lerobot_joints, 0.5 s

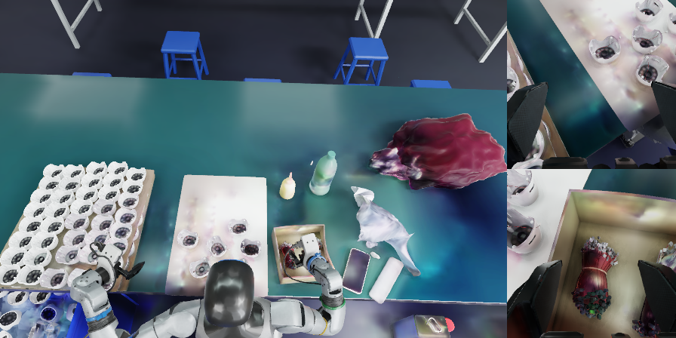R joints -7 -42 -39 -39 74 93 2, 246 -210 118, 67 32 -67, 34 -94 -11, 61. L joints 50 71 90 -6 -41 48 -84, 169 334 232, 70 -43 -57, -51 -86 2, 82. Camera -148 -29 1180, 57 -1 -82, 1 -100 2
{"right_j1.pos": -7.4, "right_j2.pos": -42.3, "right_j3.pos": -39.1, "right_j4.pos": -39.5, "right_j5.pos": 74.5, "right_j6.pos": 93.5, "right_j7.pos": 1.8, "right_grip.pos": 75, "left_j1.pos": 50.1, "left_j2.pos": 70.5, "left_j3.pos": 89.8, "left_j4.pos": -6.0, "left_j5.pos": -41.1, "left_j6.pos": 47.6, "left_j7.pos": -84.4, "left_grip.pos": 100}

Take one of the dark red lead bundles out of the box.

{"right_j1.pos": -8.0, "right_j2.pos": -44.6, "right_j3.pos": -33.7, "right_j4.pos": -36.4, "right_j5.pos": 80.2, "right_j6.pos": 88.5, "right_j7.pos": -5.0, "right_grip.pos": 74, "left_j1.pos": 50.1, "left_j2.pos": 70.5, "left_j3.pos": 89.8, "left_j4.pos": -6.0, "left_j5.pos": -41.1, "left_j6.pos": 47.6, "left_j7.pos": -84.4, "left_grip.pos": 100}
